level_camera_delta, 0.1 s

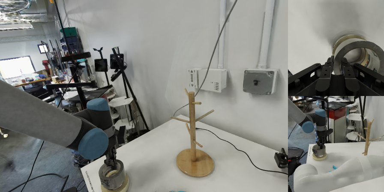R -201 463 493, 0 100 -1, 5 -1 -100, 14. Camera 538, -5 32 95, 99 14 0

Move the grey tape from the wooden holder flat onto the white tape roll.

R501514500500500500486
